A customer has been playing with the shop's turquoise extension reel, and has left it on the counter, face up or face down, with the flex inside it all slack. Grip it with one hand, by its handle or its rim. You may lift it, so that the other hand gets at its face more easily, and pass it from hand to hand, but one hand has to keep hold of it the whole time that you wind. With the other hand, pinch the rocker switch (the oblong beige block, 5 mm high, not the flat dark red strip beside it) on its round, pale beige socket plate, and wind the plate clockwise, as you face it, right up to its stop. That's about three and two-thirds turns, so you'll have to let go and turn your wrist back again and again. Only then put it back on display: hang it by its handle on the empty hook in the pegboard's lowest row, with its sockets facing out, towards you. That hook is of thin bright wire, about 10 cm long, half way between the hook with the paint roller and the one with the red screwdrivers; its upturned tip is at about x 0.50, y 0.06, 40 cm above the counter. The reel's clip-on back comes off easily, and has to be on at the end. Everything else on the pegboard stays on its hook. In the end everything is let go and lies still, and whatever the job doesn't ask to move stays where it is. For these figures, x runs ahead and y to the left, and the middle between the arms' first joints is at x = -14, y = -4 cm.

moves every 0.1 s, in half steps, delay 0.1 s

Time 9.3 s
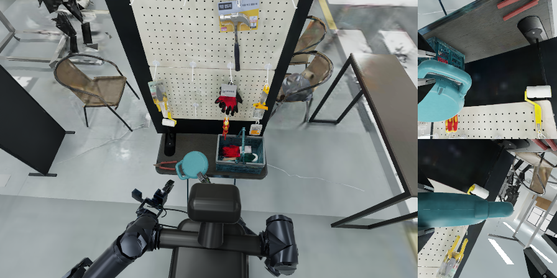C559 R488784368444485582476409467043e572767261 L450787355543533584520406527027e391733239

R498490491448484575490 L474466477473504476500
R499496493448484575490 L479468483472504474500e479456496
R499496493448484575490 L482470487470506473500
R498496494445486575490 L489474496472504474500
R498500494442486575490e504500502 L496480501470504475500
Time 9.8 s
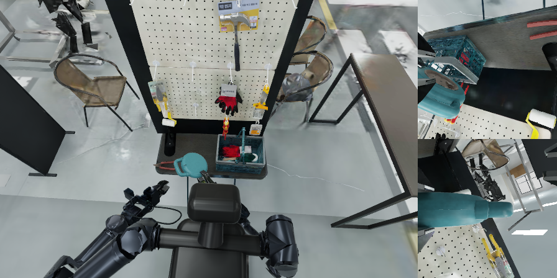C559 R488782367444485581547413516043e573767259 L446778350556541572496414551027e384722240

R499506498436488567490e506498495 L517488515472506474500
R497508502428488557490 L530498527474504477500
R503502510422492550490 L542508536481504482500e496540552
R506502513417492541490 L548516538486504486500e506556549
R508498519415490532490e497504528 L551518544491502489500
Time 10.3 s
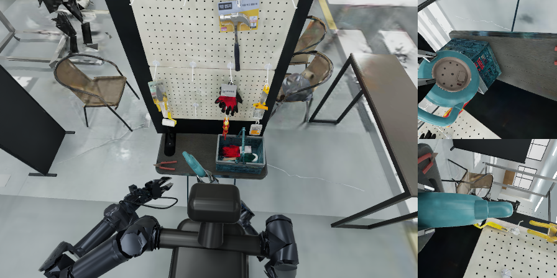C559 R490787369442512581577478559043e571767257 L452778355567543560482431570027e380724250

R509492524414490528490e493510575 L552520546494502492500
R509484531427488518490 L552522543496502495500e532570536
R508480535436488513490 L551522541499502496500e547582524
R502474534456492509490e482496609 L552518543
R501476533473494508490e499490588 L549520542
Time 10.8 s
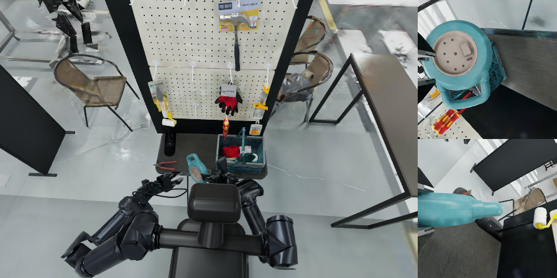C559 R493791373432552552573536559043e565768272 L464784365570543557479436574027e386739260

R501488517490494503490 L530512525e532540515
R496490508 L512502508e520522499
R488492497
R488492497
R489492496
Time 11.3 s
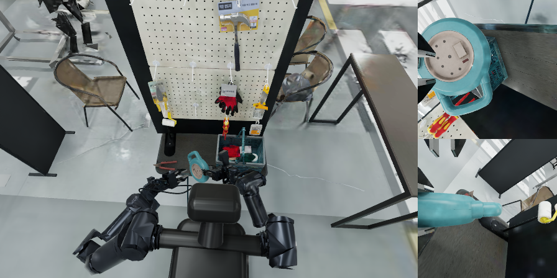C559 R495790376431556547572541556043e565767282 L469786369571542557479436574027e391746264

R492494496
R496498498
hold
hold
hold
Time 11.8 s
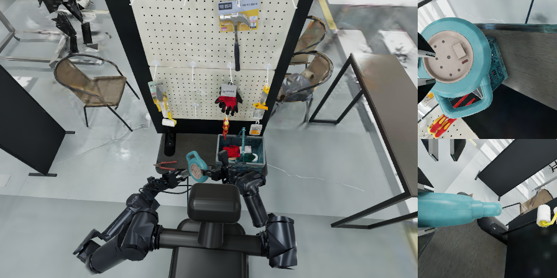C559 R494789376430555546571542557043e565767282 L469786370571542557479436574027e392747263

L504510502489494493510
L510518502480488485510
L515528503474484480506e559546478
L519532505468482477500e577556474
L519530511469480474500
L518530513470482475500
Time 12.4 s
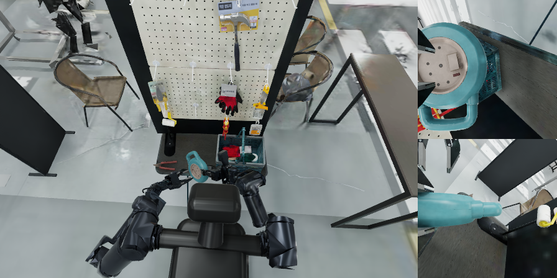C559 R494789376430555546570542557043e565767282 L472792370570543556461457582036e403755260

L527532517478486482500e578542499
L535530521486490488500e587544502
L529518523492494493500
L521512519
L513508513e537514504
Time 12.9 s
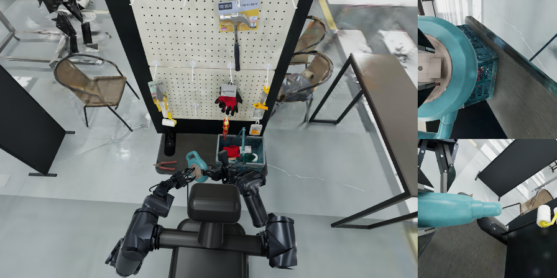C559 R494789376430555546570542557043e565767282 L479799375570544556450475583036e417763261

L509506505e539512497
L504500505
hold
hold
hold
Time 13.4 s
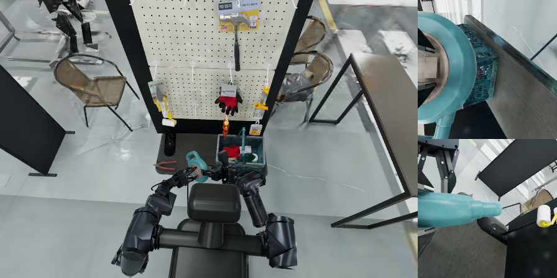C559 R494789376430555546570542557043e565767282 L480800376570544556450475583036e422765262

hold
L498500501511506507464
L497500502521514514464
L494500505547530537475
L493496511571544556475
L495494509577548564475
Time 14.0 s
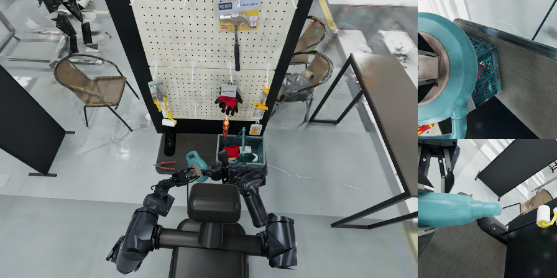C559 R494789376430555546570542557043e565767282 L480799377571542556465452581026e417764264

L496492511578548563490e442472549
L499490508577548561490
L501488507577548561490
L504486505578548563490
L504486502578548563490
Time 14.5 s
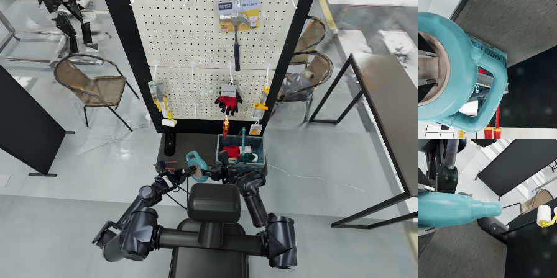C559 R494789376430555546571542557043e565767282 L480797378571543556535410524026e402756276

L507486499578548563490
L507486497578548563490
L509490493577548561490
L511492491577548561490
L511494488577548561490
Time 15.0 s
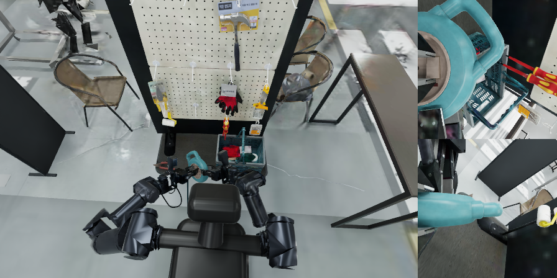C559 R494789376430555546570542557043e565767282 L482795378571543556570466437026e392747284

L512496486578550563490
L510500484577550561490
L510504484577550561490e487480516
L507508484577550561490e490484516
L506510485576550560490
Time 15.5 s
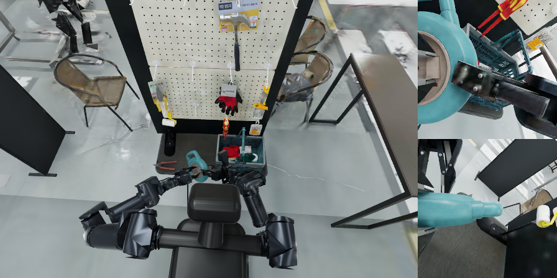C559 R494789376430555546570542557043e565767282 L484795376570543557527557423026e387741289

L503512485574548561490
L500512487576548562490
L498514488574548561490
L498516491576550560490
L495514494576550560490
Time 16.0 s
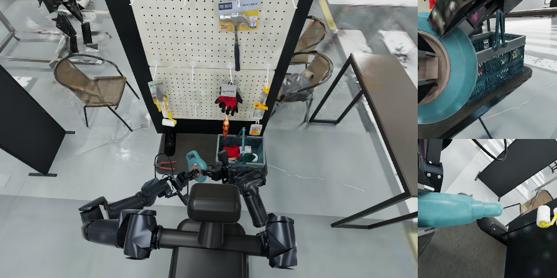C559 R493789376430555546570542558043e565767282 L483797374570543557463590478026e385737293

L492514496576548562490
L492512499576548562490
L491512502574548561490
L491508505576548562490
L489506506576548562490
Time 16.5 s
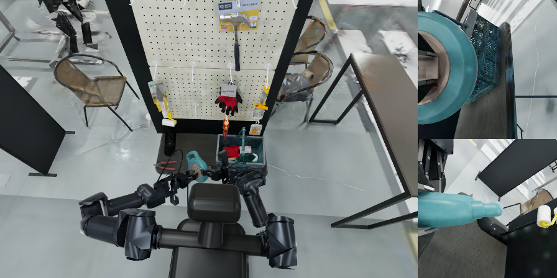C559 R494789376430555546570542557043e565767282 L482799375571542556430540559026e384734297

L491504507576546560490e499494506
L492502509576546560490e499494506
L493500508560536549490
L494498505546528538490
L494500502523514520490
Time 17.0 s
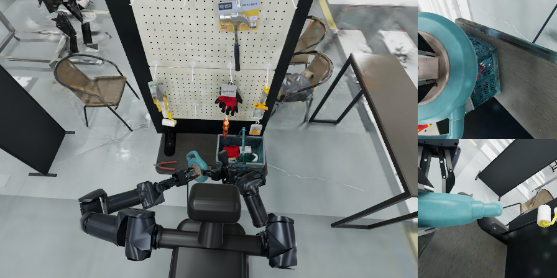C559 R494789376430555546570542557043e565767282 L480800377571542556466451580026e384732300

L497502500504502505490
hold
hold
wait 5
L496500498500500500514
L496500498500500500511
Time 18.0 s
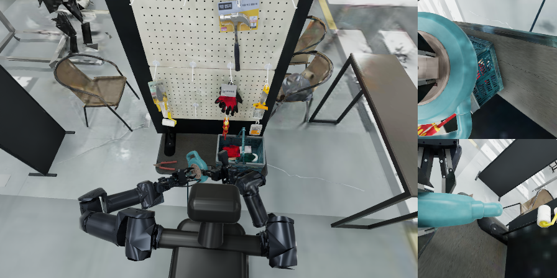C559 R493789376430555546570542557043e565767282 L480799377571543556472444578026e383731300

L489494493500500500509
L484488487
L490492488483490485500
L500498490463480470500
L507500489443468451500
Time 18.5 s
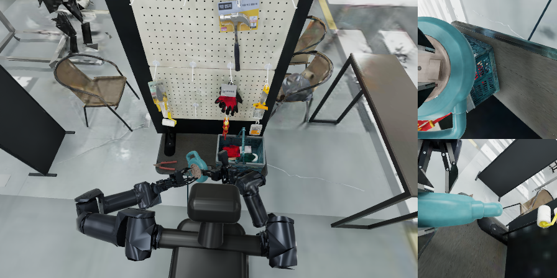C559 R493789376430555546570542557043e565767282 L477799375571544556467450580036e382729299

L510500490426456439500
L511500488420454436500
L514494489422454434500
L514490492422452434500
L517488492420452436500
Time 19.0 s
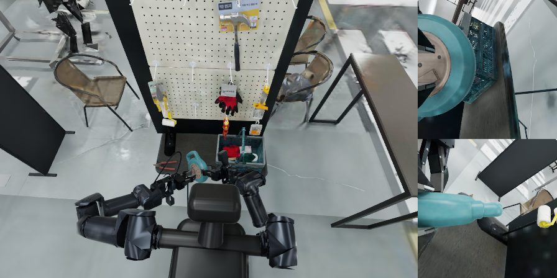C559 R493789376430555546570542557043e565767282 L478799372572542555431542558036e382731295

L515486496420452436500
L514484499420452436500
L511482501420454436500
L509482505420454436500
L505482509422452437500
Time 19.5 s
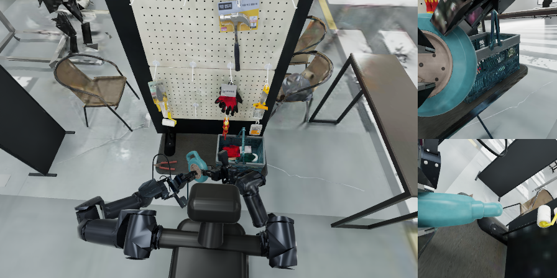C559 R493789376430555546570542557043e565767282 L481796371572542555468591473036e382734292

L505484509419452437500
L499486511419452437500
L496488514419452437500
L494492515419452437500
L494494515420452438500e519532469
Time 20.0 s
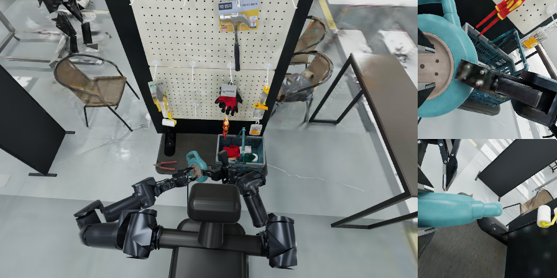C559 R493789376430555546570542557043e565767282 L481793373573541555540540418036e384737288

L491498515420452438500e523536468
L490500513419452437500
L486504514417452438500
L484506512417452438500
L484510512419452437500
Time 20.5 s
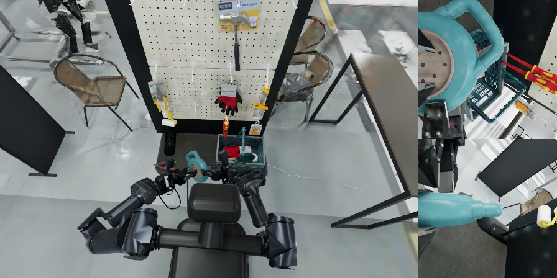C559 R493789376430555546570542557043e565767282 L480793376573541555568446450036e389745282

L485514510419450437500
L487518503417452438500
L490518498417452438500
L492516496417452438500e558544454
L497516493418452435500e567544446
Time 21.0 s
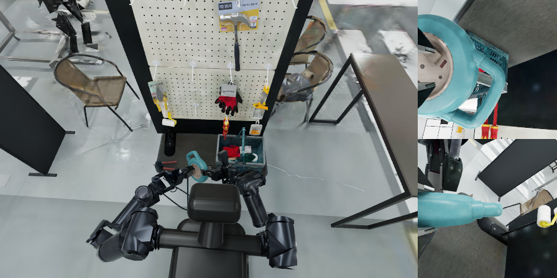C559 R493789376430555546570542557043e565767282 L477796377573542555524410536036e399754275

L498514494431458445500
L498512491442466457500
L506504498463478470500
L511504501481486482500
L512504508491494492500
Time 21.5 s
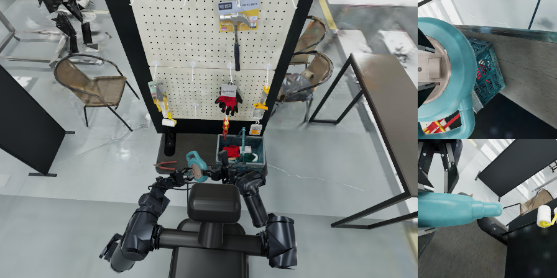C559 R493789376430555546570542557043e565767282 L477799376572542555475441577036e411761266

L513504510
L510502510
L507502505
hold
hold
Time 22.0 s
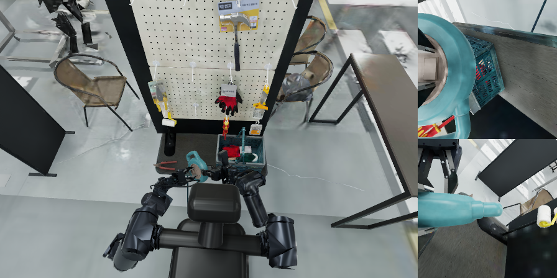C559 R493789376430555546570542557043e565767282 L480800377572542555473444578036e413762267

hold
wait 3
L500496503511504507464
L498496504521510517464
L498494504548528538475
L498490507573542557475
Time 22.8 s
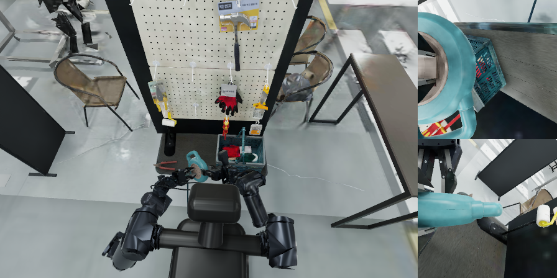C559 R494789376430555546571542557043e565767282 L480800378572541556478437574026e412762268

L501488507578548563475
L502486506578548563490
L505486503580548564490
L506486501578546563490
L507486497578546563490
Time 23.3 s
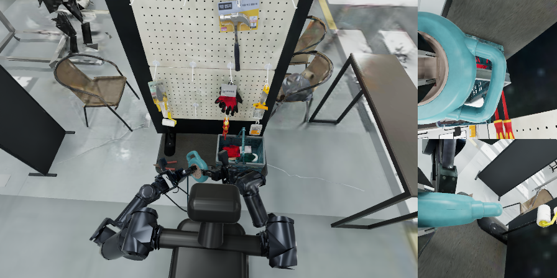C559 R494789376430555546571542557043e565767282 L480797379572541556545411508026e399755278

L509488495578546563490
L511490491578546563490
L510492490580546562490
L510496487578546563490e480476513
L510500487578546563490e483478514
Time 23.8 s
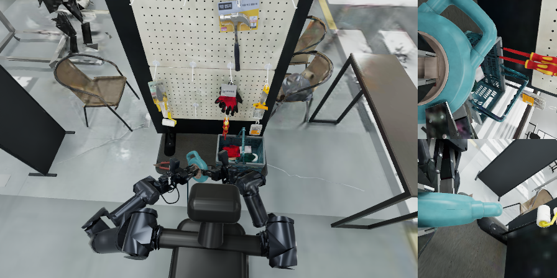C559 R494789376430555546570542557043e565767282 L482794378572541556567483427026e391746284

L510502487578546563490
L509504485578546563490
L504508486577546561490
L503510488579548560490
L501512489580548562490
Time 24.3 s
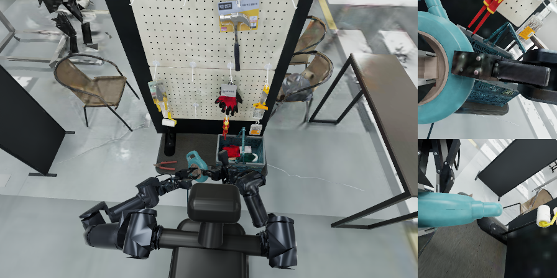C559 R494789376430555546570542557043e565767282 L484795375572541556515570430026e387741289

L498512491577546561490
L497512493577544561490
L495514497580546562490
L493512498580546562490
L493512501577546561490
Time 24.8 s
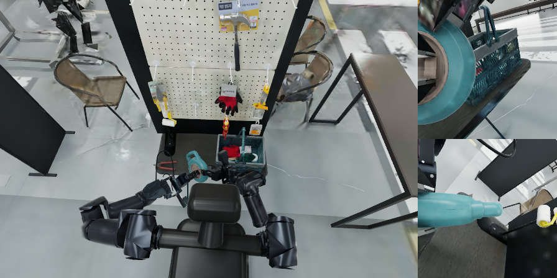C559 R494789376430555546570542557043e565767282 L484798374572541556448585505026e385737294

L490510503577546561490
L489508506577546561490e499496506
L491506507577546561490e499496506
L490504510577544561490
L490500510579546560490
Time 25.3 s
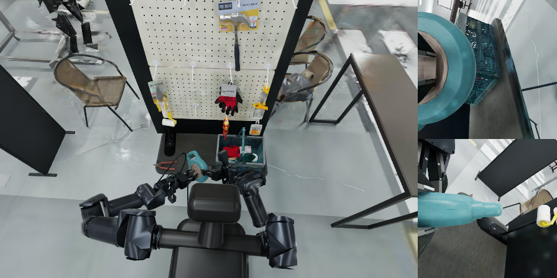C559 R494789376430555546570542557043e565767282 L481800375572541556434514574026e385735297

L492498512579546560490
L495496509562536548490
L497496505546528538490
L497498502523514520490
L500498500505502503490
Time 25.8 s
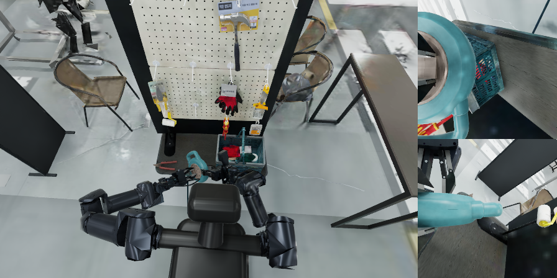C559 R494789376430555546571542557043e565767282 L480800377572541556471445578026e384732300

hold
hold
hold
L498500497500500500514
L498498497500500500511
L488494492500500500509
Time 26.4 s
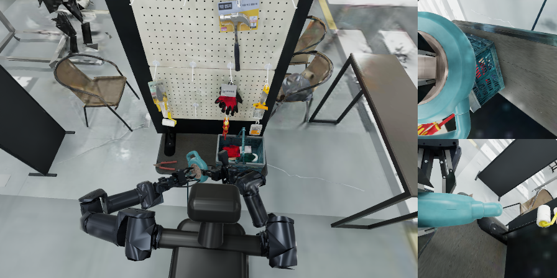C559 R494789376430555546570542557043e565767282 L480800377572541556471444578030e384732300

L482492487
L486498486480490488500
L496502488463480473500e496492498
L504502486441468455500
L506504488423458442500
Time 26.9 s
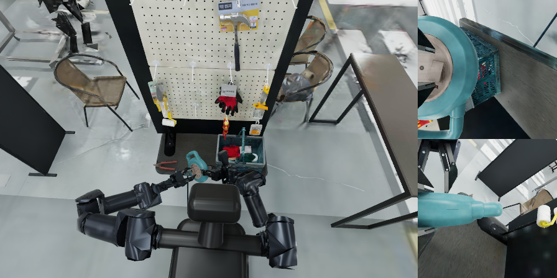C559 R494789376430555546570542557043e565767282 L478799375572541556455466583036e382730298

L509502485418456435500
L513500484419456434500
L513496487419454437500
L514492489419454437500
L514488492419454437500
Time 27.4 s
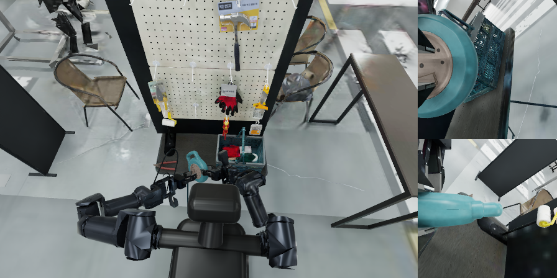C559 R494789376430555546570542557043e565767282 L479798372572541556432559544036e382732295

L512488493418454435500
L510484497419454434500e505516478
L508484501420454436500e506520475
L504486505419454437500
L502486506419454437500
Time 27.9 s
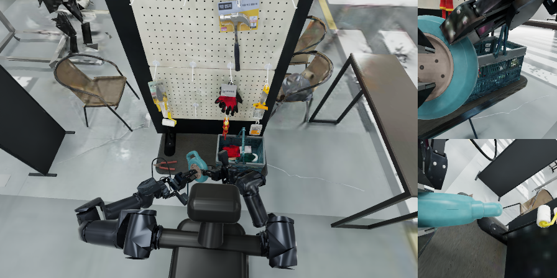C559 R494789376430555546570542557043e565767282 L481795372572541556482589458036e383735291

L500488510419454437500
L499490511419454437500
L494492512419452437500
L492494512419452437500
L490498513419452437500
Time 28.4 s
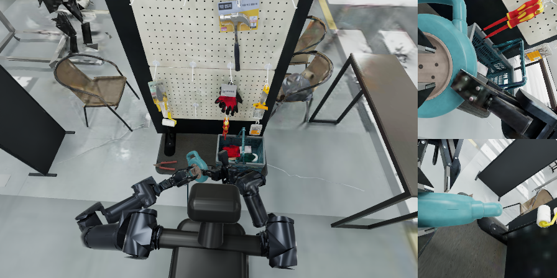C559 R494789376430555546570542557043e565767282 L481793374573541555550523417036e385740287

L488500514419452437500e526538469
L486506514417452438500e532542469
L483508514417450438500
L482510512417450438500
L483514508417452438500
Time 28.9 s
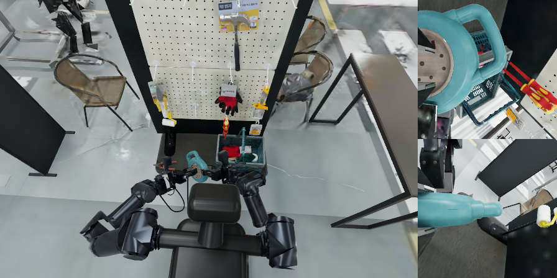C559 R494789376430555546570542557043e565767282 L480793376573541555564432465036e392748280

L485518504417452438500
L488520502416452437500
L492520496416452437500
L492520493414452438500
L497518490426458446500
